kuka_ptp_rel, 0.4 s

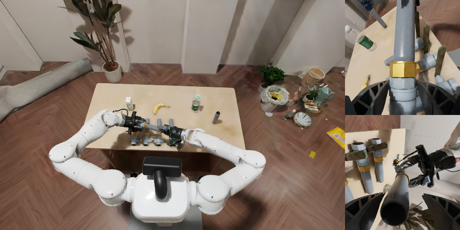R joints -25 -35 -2 -111 -36 -10 0, 416 47 207, 33 89 -31, -7 35 93, 60. L joints 12 -22 7 -91 -28 -19 -45, 461 169 162, 22 -73 -65, -86 16 -48, 40. Camera -153 -35 1273, 54 1 -84, 6 -100 2

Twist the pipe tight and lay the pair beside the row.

R: PTP_REL {A1 -1.25, A2 0.07, A3 -0.28, A4 -0.33, A5 -1.54, A6 1.86, A7 -1.39}
R: GRIP(16.7)
L: PTP_REL {A1 0.00, A2 0.02, A3 0.01, A4 -0.01, A5 -0.06, A6 0.01, A7 0.06}
L: GRIP(22.1)
